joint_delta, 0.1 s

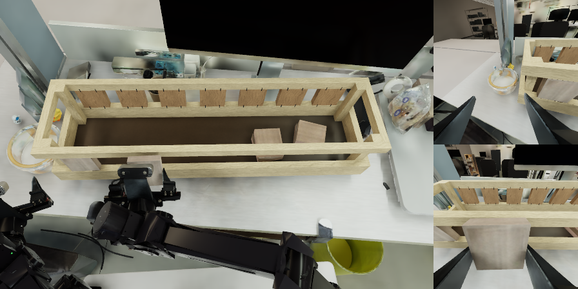R joints 75 122 104 -34 62 47, 278 151 192, 92 7 -39, 8 -100 0, 77. L joints 54 36 18 3 34 8, 238 461 186, 92 31 -25, 32 -95 -1, 86. Camera 0 -2 892, 46 -2 -89, 1 -100 3

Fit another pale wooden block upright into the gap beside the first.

R513565498644565438459 L500500500500500500501
